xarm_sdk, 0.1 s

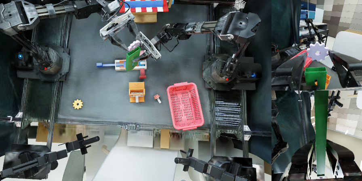R -15 11 216, -67 74 -4, -74 -67 1, 17. L -5 10 346, -75 -65 4, -64 75 15, 52. Camera -311 -21 1048, 18 1 -98, 6 -100 0
right.set_servo_cartesian([-14.8, 11.3, 216.2, 168.8, 87.4, -59.1])
right.set_gripper_position(248)
left.set_servo_cartesian([-4.6, 9.9, 345.9, 74.4, -81.3, -33.6])
left.set_gripper_position(750)

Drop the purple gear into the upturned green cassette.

right.set_servo_cartesian([-17.0, 10.4, 211.7, 166.6, 86.8, -61.0])
right.set_gripper_position(26)
left.set_servo_cartesian([0.9, 7.8, 340.4, 62.8, -82.2, -20.8])
left.set_gripper_position(566)
